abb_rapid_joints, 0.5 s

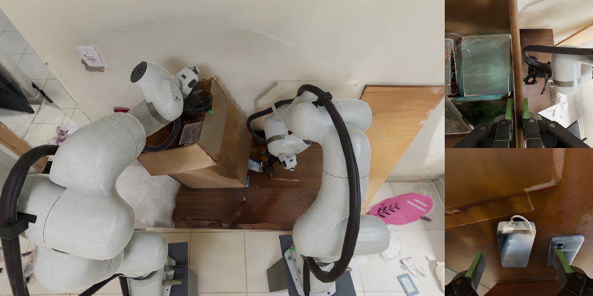R joints -1 45 10 -125 91 163 25, 470 -204 61, 13 43 -90, -95 30 0, 91. L joints -2 -12 -18 -136 -45 139 21, 492 45 495, 20 -52 -83, -20 -85 48, 15. Camera -136 18 1304, 50 -2 -87, -7 -100 -2
T_ROB_R: MoveAbsJ [-1.5,44.7,10.1,-125.4,91.1,163.0,24.8], vmax, fine, tool0;
T_ROB_R: g_MoveTo 90.6;
T_ROB_L: MoveAbsJ [-2.3,-12.3,-18.0,-135.8,-45.3,138.9,20.9], vmax, fine, tool0;
T_ROB_L: g_MoveTo 14.6;

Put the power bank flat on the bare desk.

T_ROB_R: MoveAbsJ [-1.3,47.9,11.4,-121.9,94.1,163.4,24.5], vmax, fine, tool0;
T_ROB_L: MoveAbsJ [-1.9,-13.4,-16.6,-137.3,-47.2,139.7,23.8], vmax, fine, tool0;
T_ROB_L: g_MoveTo 0.2;
